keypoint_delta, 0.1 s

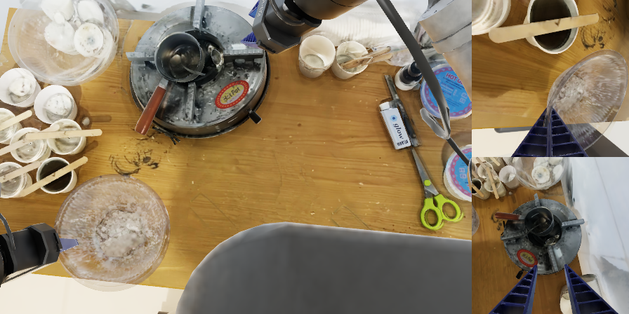R 19 692 309, -50 86 7, 26 7 96, 41. L -244 830 28, 43 87 25, 82 -49 30, 2. Camera 868, 0 98 19, 100 0 0

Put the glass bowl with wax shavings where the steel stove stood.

R500500500499500496501500504 L500494499497502498504497501
